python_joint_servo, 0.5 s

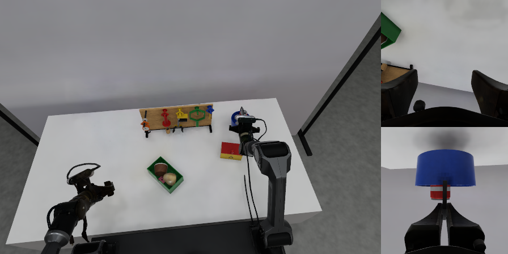R joints -4 132 -60 15 -44 -8, 541 -327 124, 91 -17 -37, 18 98 0, 5. L joints 1 53 -22 -1 28 -9, 223 309 202, 57 -1 -82, -17 98 -13, 72. Camera -89 -33 1042, 56 -3 -83, -8 -100 -2
right.servo_j([-0.072, 2.299, -1.053, 0.265, -0.763, -0.145])
right.gripper.move(0.005)
left.servo_j([0.015, 0.923, -0.379, -0.014, 0.489, -0.158])
left.gripper.move(0.072)

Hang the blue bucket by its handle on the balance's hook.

right.servo_j([-0.069, 2.295, -1.050, 0.274, -0.785, -0.149])
right.gripper.move(0.000)
